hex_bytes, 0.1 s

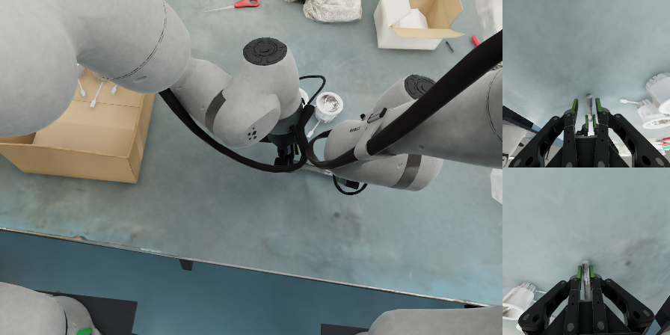R 276 834 378, -10 99 2, -23 0 -97, 15. L 158 813 400, 28 96 -7, 23 1 97, 36. Camera 850, 7 91 42, 100 -8 0

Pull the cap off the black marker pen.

800800800800800800FFF8007FD82180080080093D
